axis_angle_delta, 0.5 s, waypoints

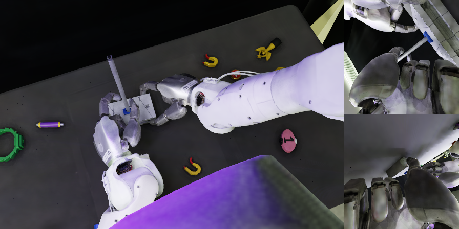R 518 -44 15, 6 64 -76, -100 10 0, 69, tips -38 -56 204, -37 -138 202, -14 -76 99, 6 -79 90, 22 -88 79. L 527 18 101, 75 -60 -26, 62 78 0, 22, tips -43 81 195, -40 109 194, -18 73 100, 1 74 93, 22 80 85. Camera 187 29 789, 35 -14 -93, -37 -93 0

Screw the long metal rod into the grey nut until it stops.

right position: 0.0 0.0 0.0; gripper: 2.6; thumb: 0.0 0.0 0.0; index: 0.0 0.0 0.0
left position: 0.1 -0.1 0.1; rotation: -0.04 0.00 -1.00 2.4; gripper: 0.0; thumb: 0.4 0.7 -0.3; index: 0.2 -0.7 -0.4; ring: 0.0 0.0 0.0
